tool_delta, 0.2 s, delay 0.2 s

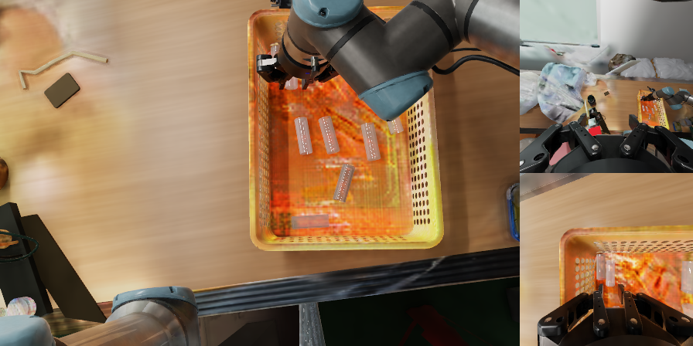R -71 860 286, -21 98 -1, 98 22 2, 34. L -505 199 -36, -3 88 47, 99 -4 14, 88. Camera 906, -15 98 15, 99 15 0

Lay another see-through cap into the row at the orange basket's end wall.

R501499496500500500499
